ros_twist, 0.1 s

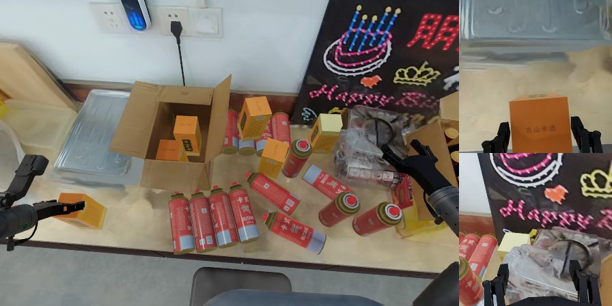R 466 -337 289, 93 24 -27, 24 -97 -2, 72. L 302 513 159, 46 1 -89, 3 -100 0, 71. Camera 129 60 837, 47 3 -88, 7 -100 0

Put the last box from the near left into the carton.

right_twist: {linear: {x: 0.000, y: 0.000, z: 0.000}, angular: {x: 0.00, y: 0.00, z: 0.00}}
right_gripper: {position: 0.072}
left_twist: {linear: {x: 0.011, y: 0.008, z: -0.049}, angular: {x: 0.00, y: 0.00, z: 0.00}}
left_gripper: {position: 0.068}
